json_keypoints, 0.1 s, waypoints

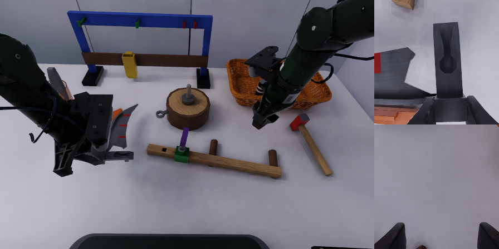R 319 -218 85, 12 6 -99, 72 -69 5, 55. L 212 156 73, -1 -29 -96, -99 -13 5, 24. Camera -19 -18 439, 65 -3 -76, 0 -100 3
{"right": {"points": [304.5, -225.0, 204.3, 292.4, -192.0, 83.6, 346.5, -243.4, 87.3]}, "left": {"points": [212.5, 190.5, 188.3, 190.2, 153.4, 74.3, 233.5, 159.2, 72.3]}}

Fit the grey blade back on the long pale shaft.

{"right": {"points": [262.3, -203.2, 194.9, 232.6, -181.0, 74.7, 299.9, -215.4, 75.5]}, "left": {"points": [214.1, 193.3, 188.4, 203.9, 157.4, 73.9, 223.6, 160.2, 73.0]}}
